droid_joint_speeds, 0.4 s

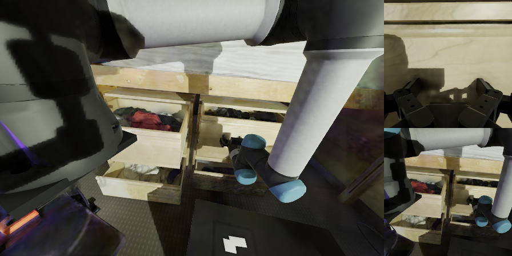R joints -235 -9 94 -83 17 179, 604 -221 -554, 95 31 0, 31 -95 -1, 85. Camera -62 -218 -172, 82 31 -48, 39 -92 7

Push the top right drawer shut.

[0.09, 0.02, -0.09, 0.13, 0.09, -0.06, 0.00]
